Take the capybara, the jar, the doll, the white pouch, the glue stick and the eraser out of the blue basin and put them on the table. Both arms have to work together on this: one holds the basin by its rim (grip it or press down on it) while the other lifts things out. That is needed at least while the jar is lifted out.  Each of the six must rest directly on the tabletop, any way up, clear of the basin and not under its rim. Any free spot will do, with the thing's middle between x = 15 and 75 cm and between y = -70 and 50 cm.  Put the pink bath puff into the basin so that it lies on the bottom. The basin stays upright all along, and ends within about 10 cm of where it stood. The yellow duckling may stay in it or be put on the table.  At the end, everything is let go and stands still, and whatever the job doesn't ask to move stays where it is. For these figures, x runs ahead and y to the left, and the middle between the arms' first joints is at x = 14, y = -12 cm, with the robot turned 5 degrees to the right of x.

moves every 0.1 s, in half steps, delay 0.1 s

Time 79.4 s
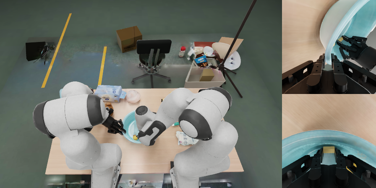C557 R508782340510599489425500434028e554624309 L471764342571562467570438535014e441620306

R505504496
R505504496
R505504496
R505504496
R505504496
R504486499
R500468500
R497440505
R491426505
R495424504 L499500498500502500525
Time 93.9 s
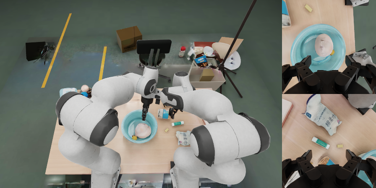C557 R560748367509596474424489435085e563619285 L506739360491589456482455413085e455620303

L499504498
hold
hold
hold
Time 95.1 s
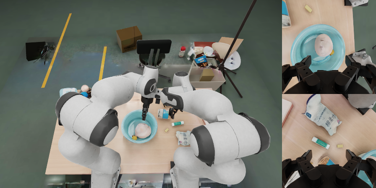C557 R560748367509596474424489435085e563619285 L506739360491589456482455413085e455620302

hold
hold
hold
hold
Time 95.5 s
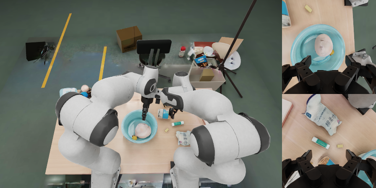C557 R560748367509596474424489435085e563619285 L506739360491589456482455413085e455620302

done
